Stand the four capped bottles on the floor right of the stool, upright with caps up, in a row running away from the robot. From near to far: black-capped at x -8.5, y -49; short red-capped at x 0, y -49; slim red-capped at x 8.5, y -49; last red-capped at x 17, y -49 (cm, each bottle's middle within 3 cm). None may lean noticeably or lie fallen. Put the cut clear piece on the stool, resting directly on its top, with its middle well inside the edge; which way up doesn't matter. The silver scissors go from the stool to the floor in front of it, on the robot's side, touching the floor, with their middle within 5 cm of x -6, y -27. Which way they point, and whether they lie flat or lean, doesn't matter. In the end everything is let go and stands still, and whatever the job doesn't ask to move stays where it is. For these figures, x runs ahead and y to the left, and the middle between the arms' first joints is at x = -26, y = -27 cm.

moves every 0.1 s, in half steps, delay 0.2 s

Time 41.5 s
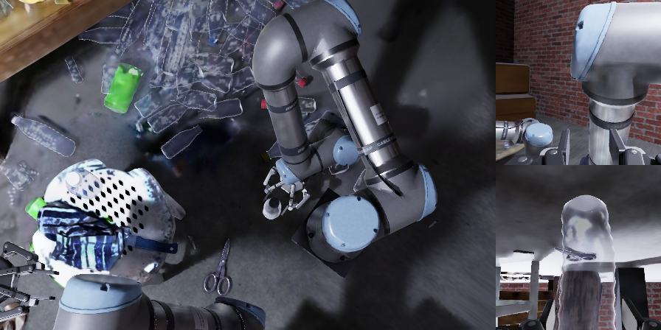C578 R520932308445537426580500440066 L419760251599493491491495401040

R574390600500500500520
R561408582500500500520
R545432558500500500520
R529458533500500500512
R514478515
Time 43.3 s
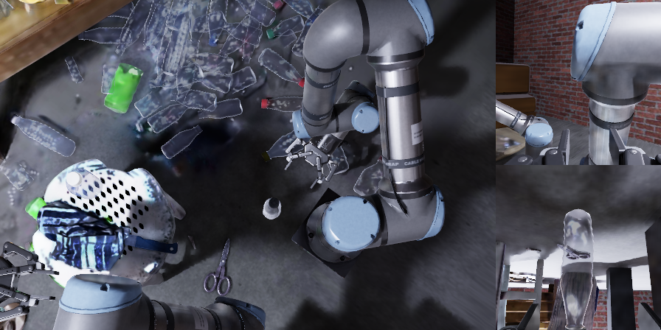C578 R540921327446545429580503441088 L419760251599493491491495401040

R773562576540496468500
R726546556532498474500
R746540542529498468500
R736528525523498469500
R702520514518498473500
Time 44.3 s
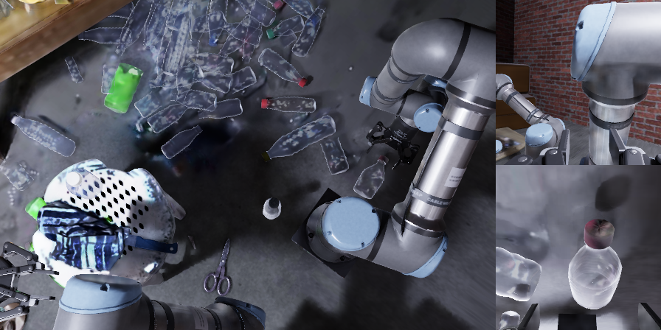C578 R602935343463576446583500444088 L419760251599493491491495401040

R504500500
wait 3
R492522488
R473570457
R453614425
R445622413
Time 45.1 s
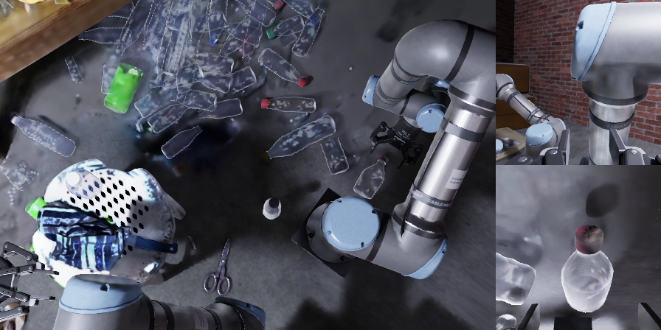C578 R604935343464576446583500444088 L419760251599493491491495401040

R455596429
R470562450
R482534471
R490516485
R496508491
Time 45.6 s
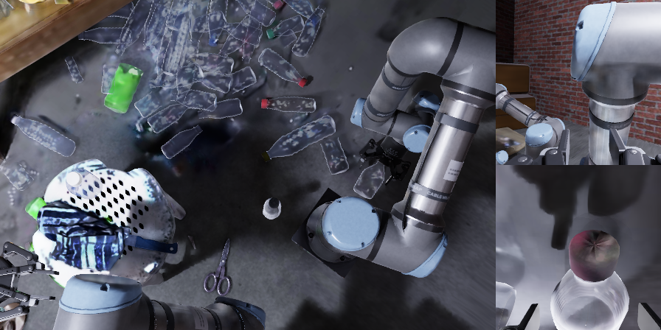C578 R598950333464577447583500444088 L419760251599493491491495401040

R497504493
R497502495
R497502495
R498502496
R498502496
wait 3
R499500498500500500460
R499500498500500500460
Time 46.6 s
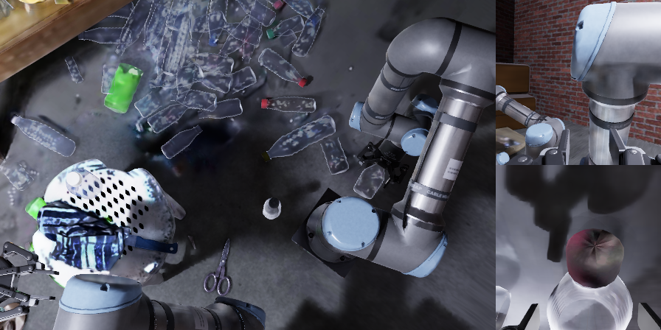C578 R597951332464576446583500444088 L419760251599493491491495401040

R499500498500502500460
hold
R499498498500500500460
R499498498500500500460
R496470500500500500460
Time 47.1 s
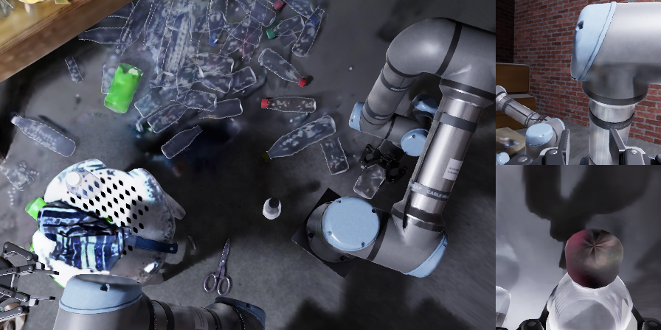C578 R597951332464576447583500444064 L419760251599493491491495401040

R493440499500500500460
R482406500503486507460
R471382499508474516490
R456372497513460523490
R444368494516452528490
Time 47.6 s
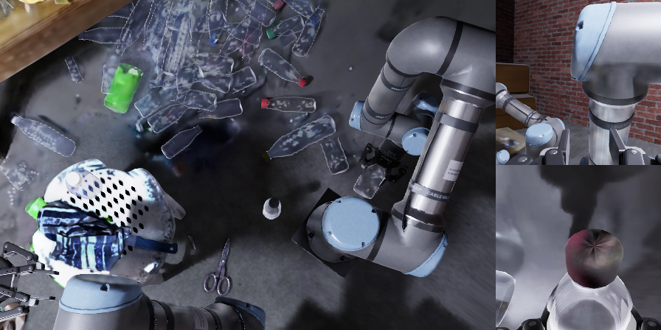C578 R596946331464576446584501445063 L419760251599493491491495401040

R429370492517448532490
R420374490517446532490
R410380488518446533490
R404384488518446533490
R424414490514458524490
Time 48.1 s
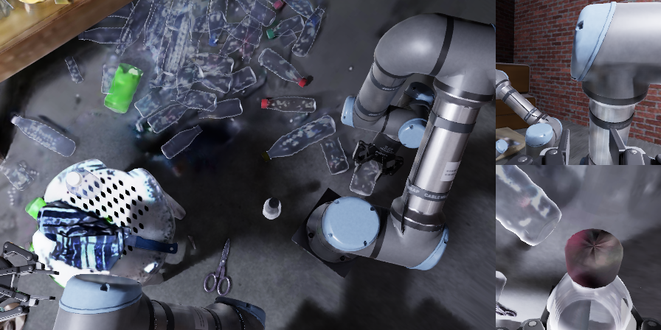C578 R587926331466576444593517467063 L419760251599493491491495401040

R448442494509472518490
R471466494504484509490
R486482498503492505490
R493490499
R497494499
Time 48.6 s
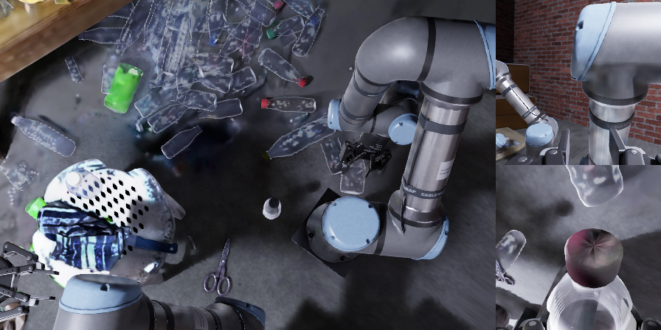C578 R577915329469575442595530487063 L419760251599493491491495401040

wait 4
R499500503
R495500504501494502490
R490504507503488507490
R484506512505480511490
R475510517508472516490
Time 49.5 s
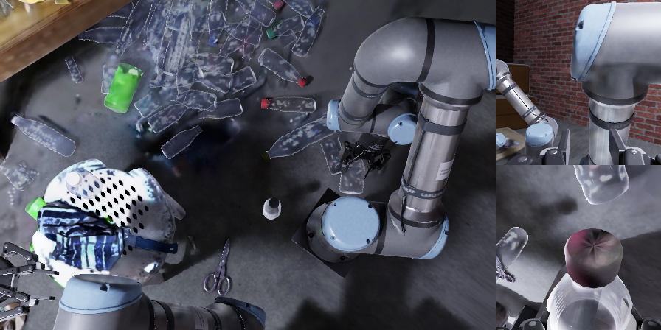C578 R576914329469575442595531489063 L419760251599493491491495401040

R467512520509464523490
R460516523511456528490
R452518525514448533490
R444522527514442538490
R438524527516436543490
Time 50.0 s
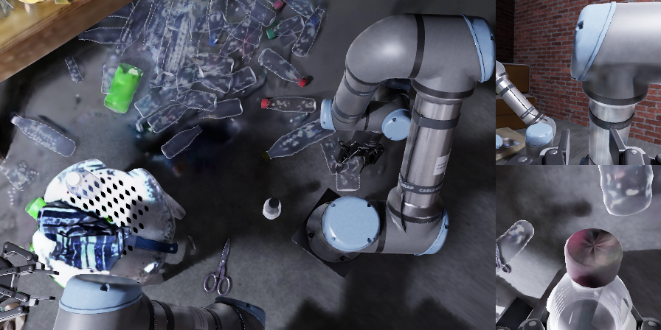C578 R573915332471575440592540505063 L419760251599493491491495401040

R432526528516430548490
R424528527516424552490
R419528525517418554490
R413530522517414558490
R407532518516412561490
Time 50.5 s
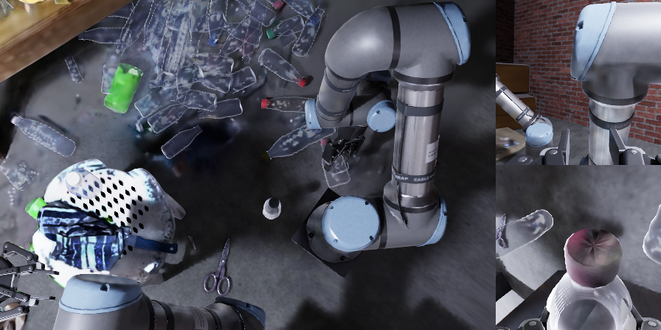C578 R563918336475574437573557538063 L419760251599493491491495401040

R402534513515410564490
R400536508514408566490
R397536503513406569490
R396536496511404570490
R396536492509404571490
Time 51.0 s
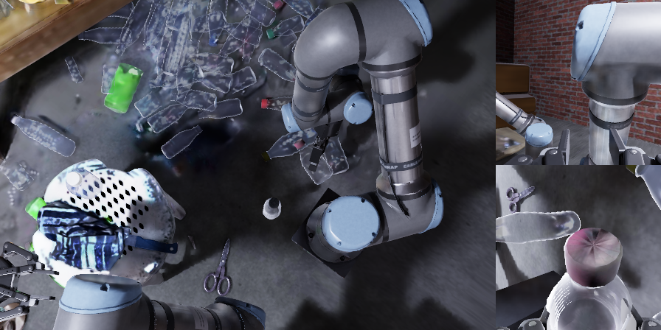C578 R549923339481572433527569567063 L419760251599493491491495401040

R396538486508404572490
R397538480505404571490
R399538473503406572490
R400538468501408571490
R405536463498410570490
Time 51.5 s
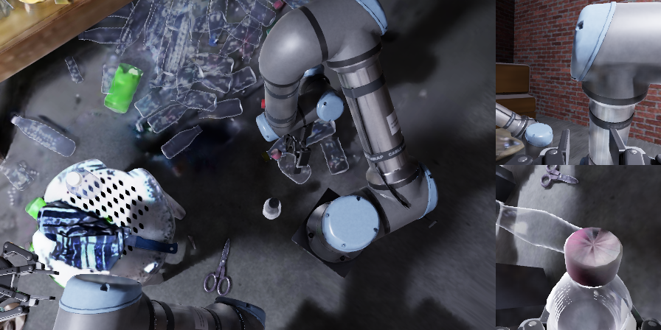C578 R533928337490570429466564569063 L419760251599493491491495401040

R409536462497414568490
R415534456496418566490
R421534456494422563490
R427532453494426561490
R434530454494430556490
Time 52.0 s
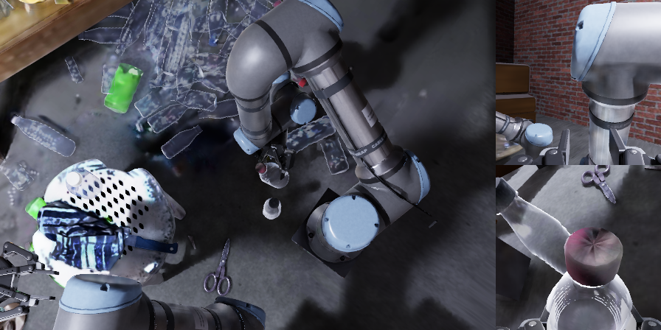C578 R519933332498568426419543541063 L419760251599493491491495401040

R439528456494436552490
R446526457493442545490
R452524461493448541490
R460522464493456537490
R467518469492462530490
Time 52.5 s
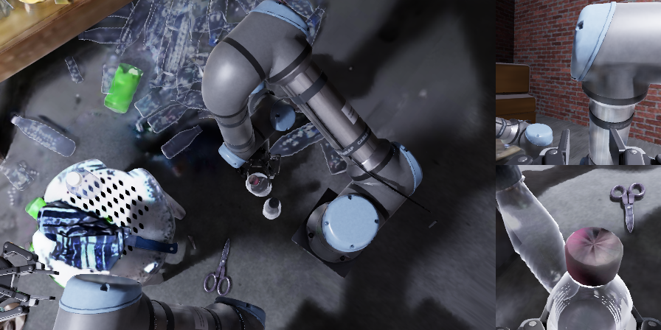C578 R509937325506566425402517507063 L419760251599493491491495401040

R475516474494470525490
R482512482495480518490
R489508487498486510490
R494506492498492505490
R496504497
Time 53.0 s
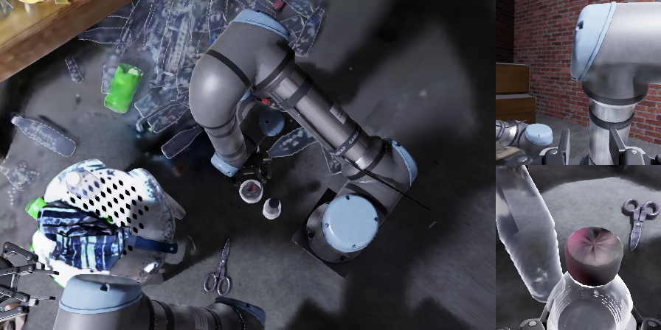C578 R504939321510565424401502488063 L419760251599493491491495401040

hold
hold
hold
hold
hold
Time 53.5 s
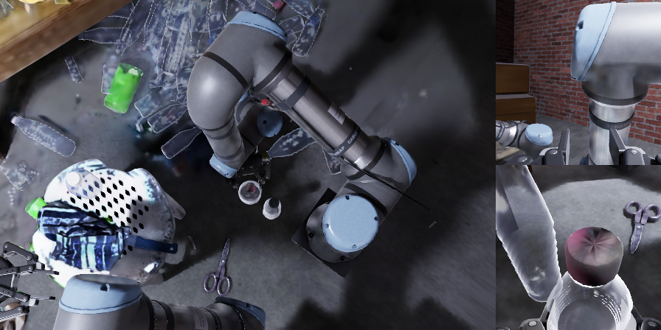C578 R504940321511564424401500486063 L419760251599493491491495401040

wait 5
R500508500
R500526500
R500534500
R498530501
R498522501
R498512501
R500506500
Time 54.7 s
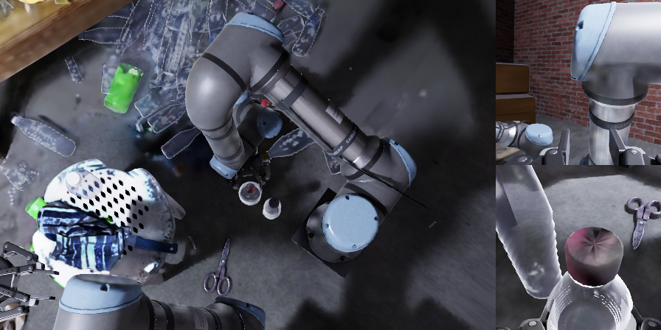C578 R504943320511564424401500486063 L419760251599493491491495401040

hold
hold
hold
hold
R500500500500500500519
R500500500500500500519
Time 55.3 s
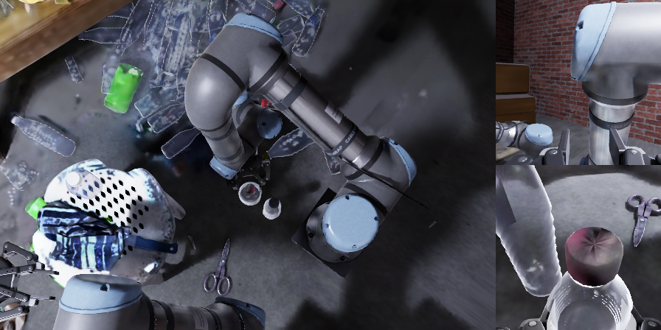C578 R504945320511564424401500486063 L419760251599493491491495401040

R500500500500500500519
R500500500500500500519
R496470533500500500519
R490442567
R486410600500500500492
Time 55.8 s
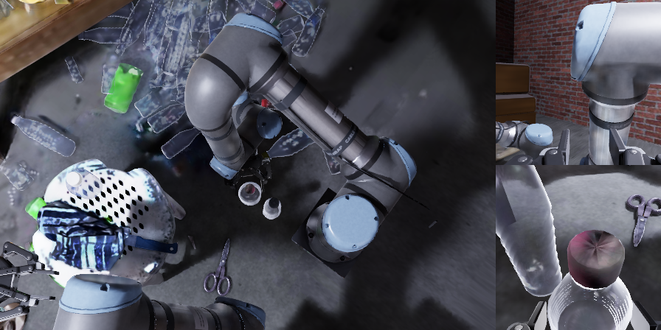C578 R504944320511564424401500486080 L419760251599493491491495401040

R480390625501500502492
R485408603501500502492
R491434573
R494460543
R498478523
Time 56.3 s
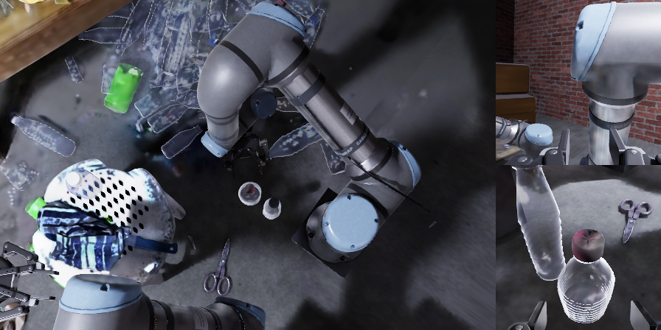C578 R502933333511564424401500486076 L419760251599493491491495401040

R499488512
R499494507
R498496505
R499496503
R499496503
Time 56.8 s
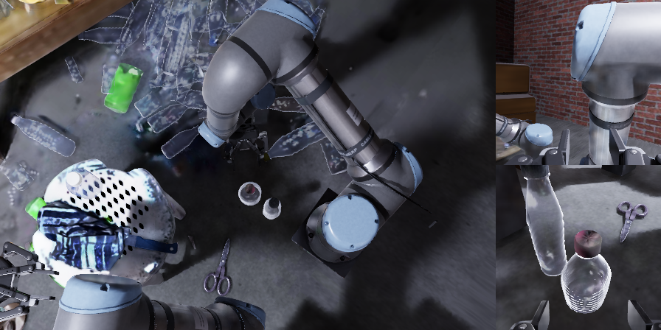C578 R502930337511564424401500486074 L419760251599493491491495401040

R499498503502502499500
R503500505502504495500
R505504511506506488500
R511508519509508482500
R517512525515512475500
R521516534520516468500
R527518543526520461500
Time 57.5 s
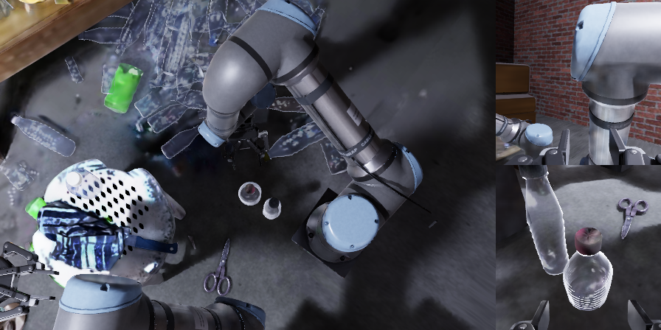C578 R502930338512565425401504488074 L419760251599493491491495401040

R530520550529526455500
R532522558536530450500
R535522565539534448500
R537522573544538444500
R539522581550542443500
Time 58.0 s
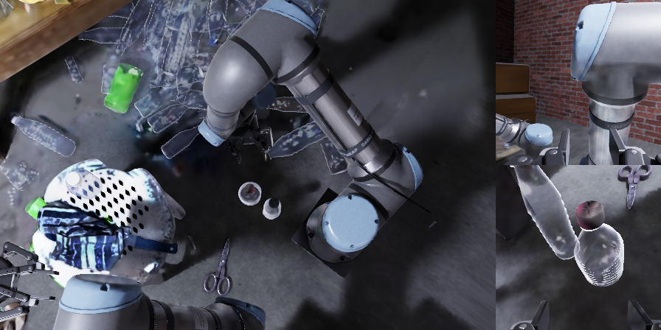C578 R507933344519571433403526501074 L419760251599493491491495401040

R540520587554546441500
R539518592557550442500
R539516596562554444500
R539512601565556447500
R540508603566558448500
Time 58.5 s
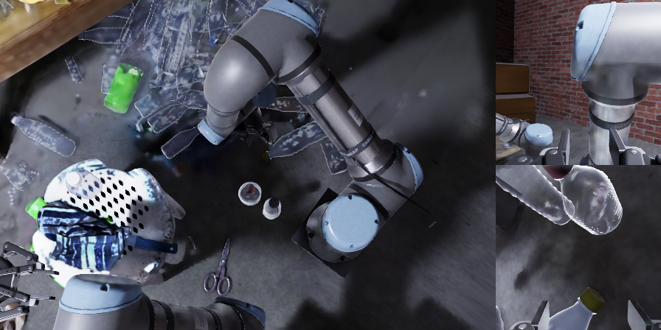C578 R513937356529580447419550530074 L419760251599493491491495401040

R538504604568560452500
R537500604570560456500
R534496603570560460500
R531494603570560465500
R530490599569558469500
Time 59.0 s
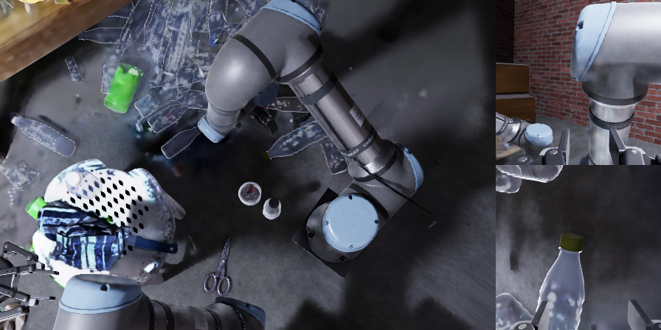C578 R519939371538586466448551569074 L419760251599493491491495401040

R528486595567556473500
R525484590564554476500
R522482583559550481500
R518482575555544485500
R516482566548538488500
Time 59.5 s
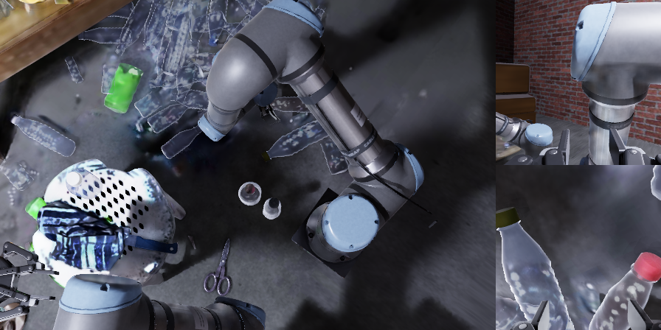C578 R524938385546587484480528594074 L419760251599493491491495401040

R513484556540532490500
R510486544532526493500
R507488532524518495500
R503492521516512497500
R502494513508508498500
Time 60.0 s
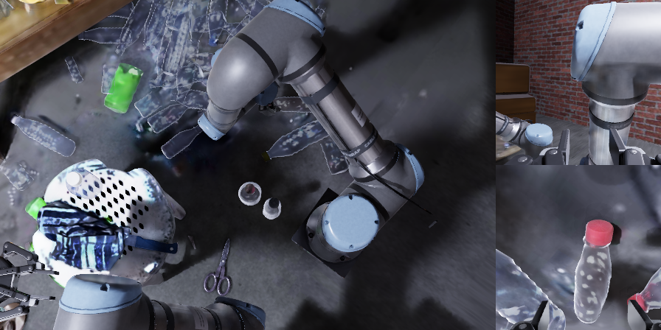C578 R526936394550587495500505600074 L419760251599493491491495401040

R499496507504504500500
R498496505
R499496503
R499496503
R499496503
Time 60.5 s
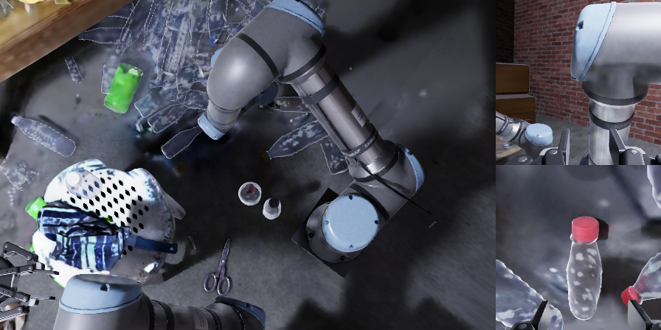C578 R527935396550586498504500600074 L419760251599493491491495401040

R499496503
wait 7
R520542499
R557614495
R577652490
R568634490
R550596489
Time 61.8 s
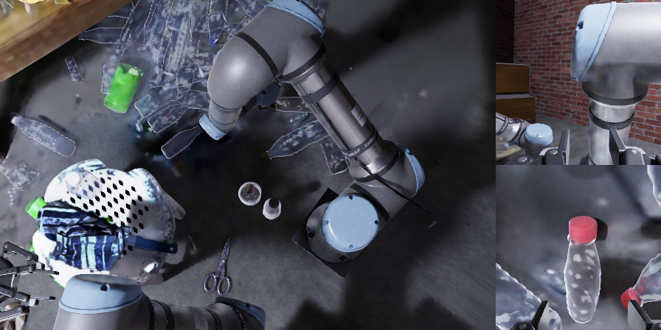C578 R529939396550587498504500600074 L419760251599493491491495401040

R530556492
R515530495
R508516498
R504508498
R502504499
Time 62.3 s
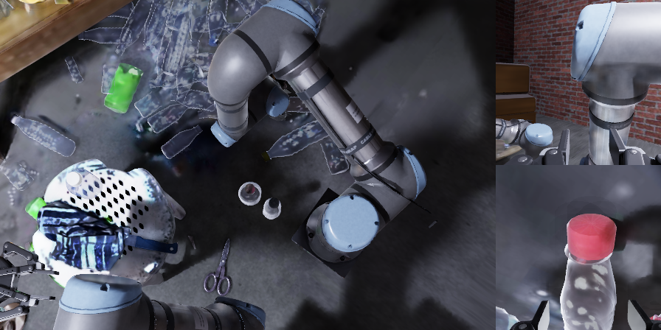C578 R536953395550587498504500600074 L419760251599493491491495401040

hold
hold
hold
R498500501500502500460
R498500501500502500460
R498500501500502500460
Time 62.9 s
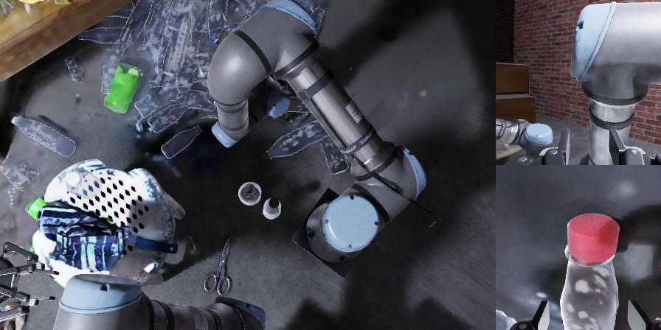C578 R536954395550587498504500600074 L419760251599493491491495401040

hold
R500500500500500500460
R500500500500500500460
R498470496500500500460
R497440495500500500460
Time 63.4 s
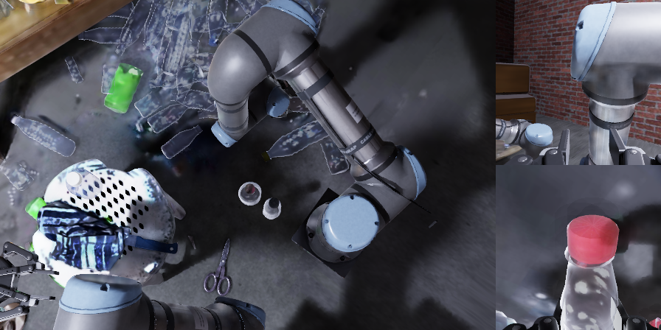C578 R536954395550587498505500600046 L419760251599493491491495401040

R489406485489490501460
R482384480478480504490
R473372466468470507490
R466368456460464508490
R459370446456460510490
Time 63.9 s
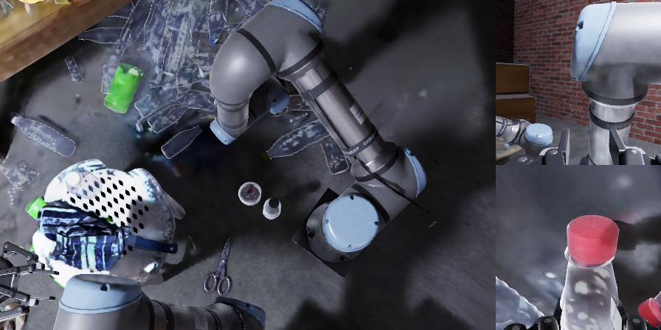C578 R535944394550587496502504600046 L419760251599493491491495401040

R453372438456460510490
R448378432454458511490
R442382426453458509490
R455412442466468507490
R468440460476478505490
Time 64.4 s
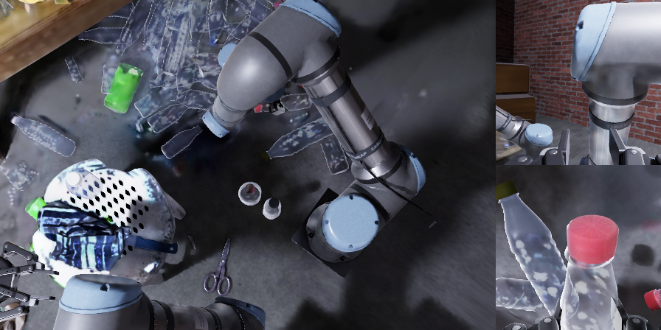C578 R529925386548587486482526595046 L419760251599493491491495401040

R482464476486488502490
R490482489494494501490
R495490494
R496494497
R497496499
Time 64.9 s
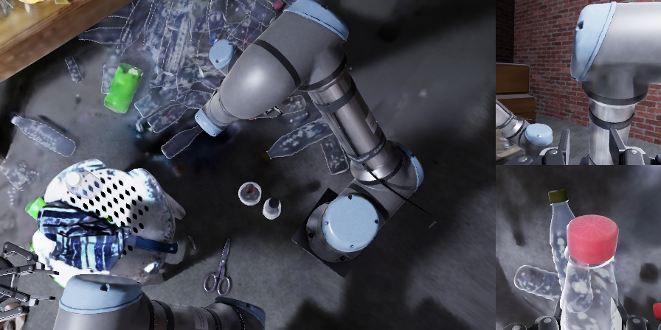C578 R525917380547586480471537588046 L419760251599493491491495401040

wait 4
R499500498498498501490
R496504495495496503490
R489508487487490504490
R482514480479484508490
R475522470471476509490
R468528460463468511490
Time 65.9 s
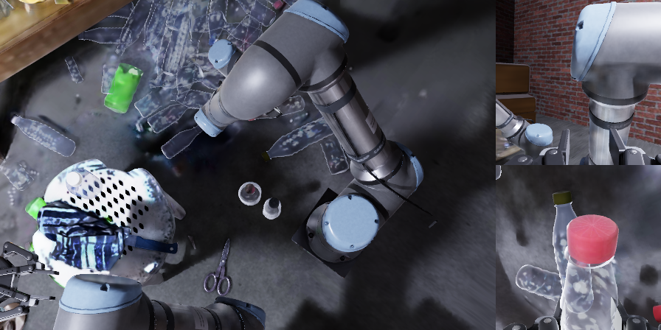C578 R524916379547586479468538587046 L419760251599493491491495401040

R461532450454462515490
R455534442449458518490
R449536436441454521490
R446536428437450526490
R443536423432448530490
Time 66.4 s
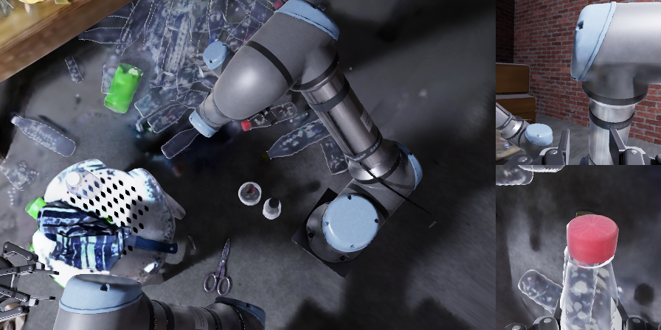C578 R518920373546584470452551571046 L419760251599493491491495401040

R439536418430446534490
R438536417429446536490
R436534413429446541490
R436532413428448543490
R436530413427450546490
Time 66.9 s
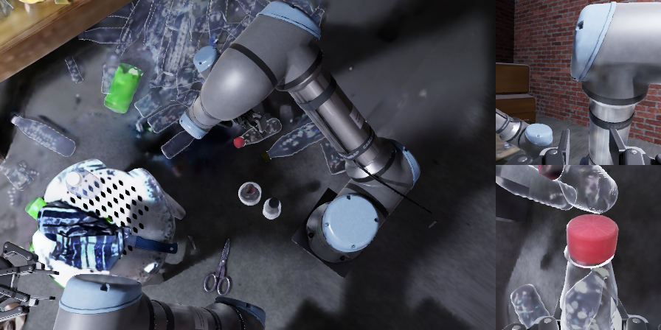C578 R510925362543577454428561534046 L419760251599493491491495401040

R437528415429454547490
R438526417432458548490
R440522420435462549490
R442520426439464549490
R447518430443468547490
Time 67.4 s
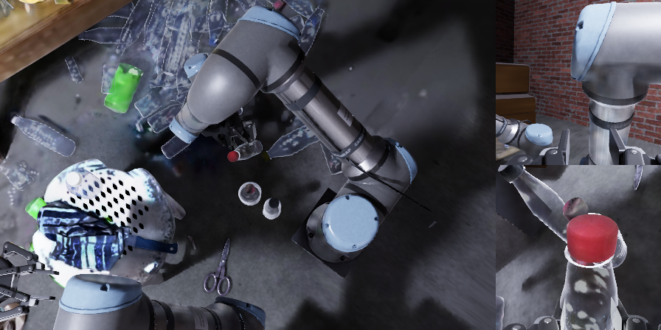C578 R500929349540567438411546493046 L419760251599493491491495401040

R449516436448472545490
R455514442454476542490
R461514450460482537490
R467512458466486532490
R473510466474490525490
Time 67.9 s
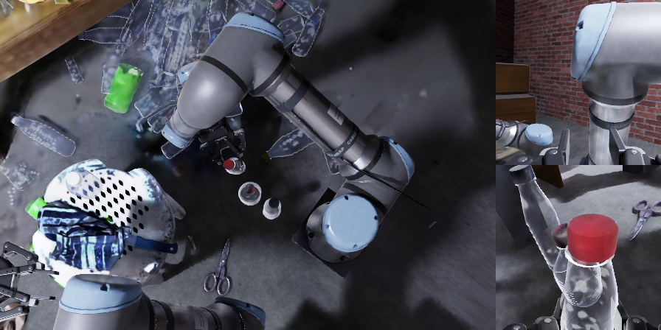C578 R492931338536556426407518468045 L419760251599493491491495401040

R482508476482492518490
R488506484487494511490
R494504492492496506490
R497504495
R499504498
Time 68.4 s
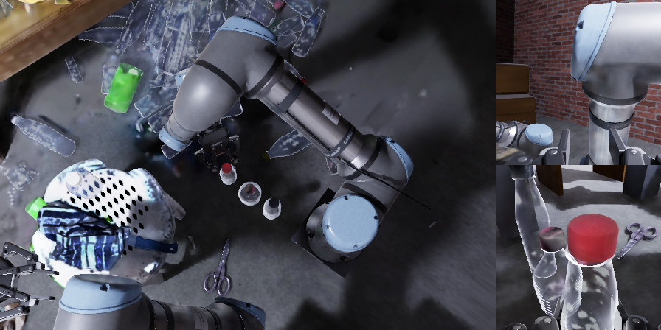C578 R488932334534551421408501461045 L419760251599493491491495401040

hold
hold
hold
hold
hold
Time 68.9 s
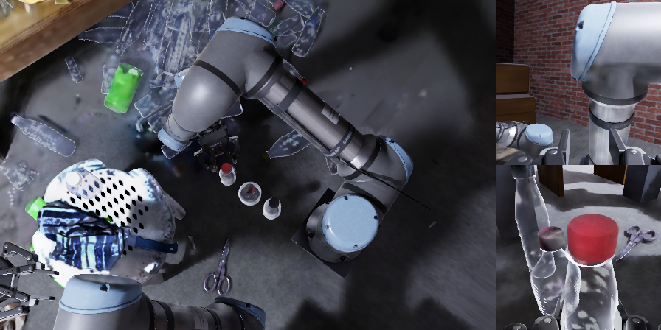C578 R488932333534550420408500460045 L419760251599493491491495401040

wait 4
R500508500
R500524500
R500532500
R500528500
R500520500
R500512500
R500506500
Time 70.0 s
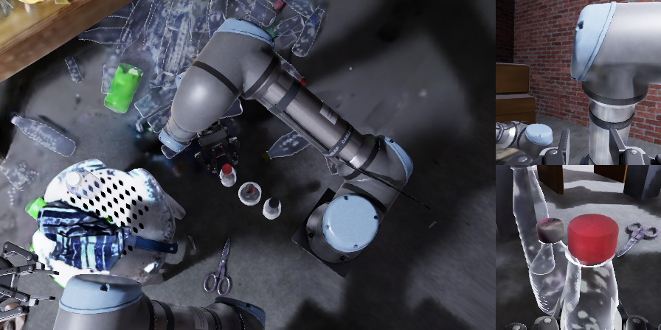C578 R488936333534550420408500461046 L419760251599493491491495401040

hold
hold
hold
hold
hold
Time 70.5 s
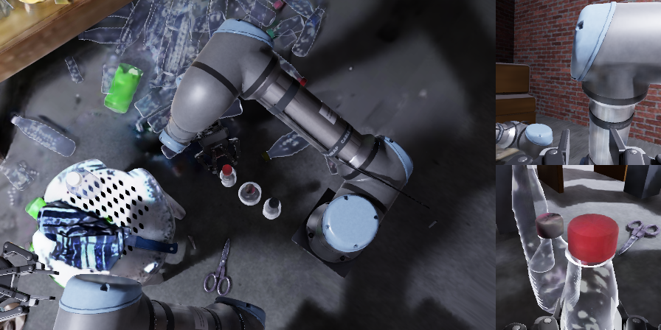C578 R488937333534550420408500461046 L419760251599493491491495401040

R498498501500500500519
R498498501500500500519
R498498501500500500519
R500498500500500500519
R486470531500500500519
R474440561
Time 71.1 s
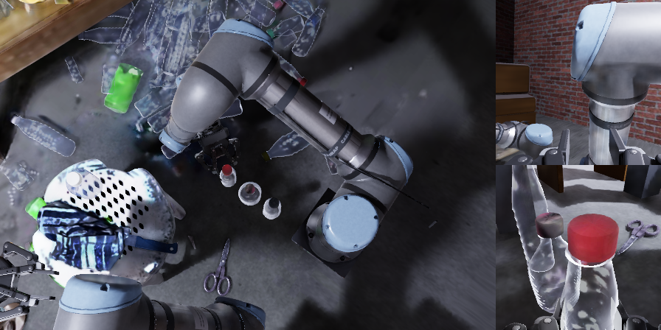C578 R488937333534550420408500461053 L419760251599493491491495401040

R460410592
R451390615
R452364609503516496491
R464388583503516496491
R470372567505532493491
